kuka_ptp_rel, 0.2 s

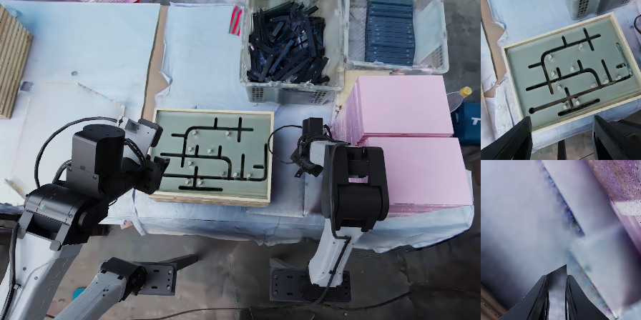R joints -1 126 60 -15 7 35, 368 -255 97, 15 -13 -98, -59 -81 2, 17. L joints -15 62 65 -57 3 2, 269 148 432, 55 -20 -81, -32 -95 1, 51. Camera 103 -48 1006, 28 2 -96, 4 -100 -1

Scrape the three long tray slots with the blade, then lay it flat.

R: PTP_REL {A1 -0.51, A2 -3.44, A3 2.54, A4 -7.91, A5 -1.10, A6 -0.32}
R: GRIP(0.0)
L: PTP_REL {A1 -5.03, A2 -0.32, A3 -4.72, A4 5.80, A5 -0.80, A6 -1.40}
L: GRIP(50.2)
